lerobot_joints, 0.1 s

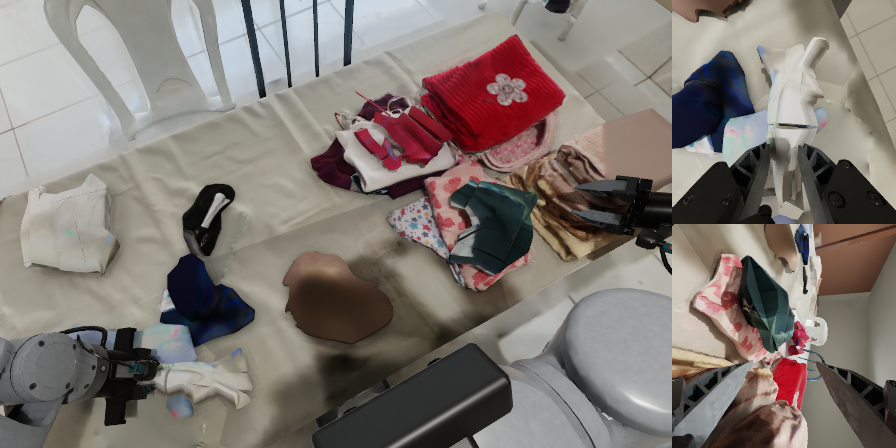R joints -18 27 -33 -75 -67 -48 -68, 180 -523 182, 72 54 -42, 35 25 91, 74. L joints 61 -4 -38 -113 -2 2 -70, 262 313 93, -9 -20 -98, -93 36 1, 26. Camera 103 31 824, 35 -18 -92, -45 -89 0
{"right_j1.pos": -18.4, "right_j2.pos": 27.5, "right_j3.pos": -32.6, "right_j4.pos": -74.9, "right_j5.pos": -66.5, "right_j6.pos": -47.8, "right_j7.pos": -68.3, "right_grip.pos": 90, "left_j1.pos": 61.0, "left_j2.pos": -3.7, "left_j3.pos": -37.7, "left_j4.pos": -113.5, "left_j5.pos": -1.5, "left_j6.pos": 1.7, "left_j7.pos": -69.8, "left_grip.pos": 31}

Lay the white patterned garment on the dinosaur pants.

{"right_j1.pos": -18.4, "right_j2.pos": 27.5, "right_j3.pos": -32.6, "right_j4.pos": -74.9, "right_j5.pos": -66.5, "right_j6.pos": -47.8, "right_j7.pos": -68.3, "right_grip.pos": 90, "left_j1.pos": 60.8, "left_j2.pos": -3.5, "left_j3.pos": -37.9, "left_j4.pos": -113.8, "left_j5.pos": -1.6, "left_j6.pos": 1.8, "left_j7.pos": -69.7, "left_grip.pos": 0}
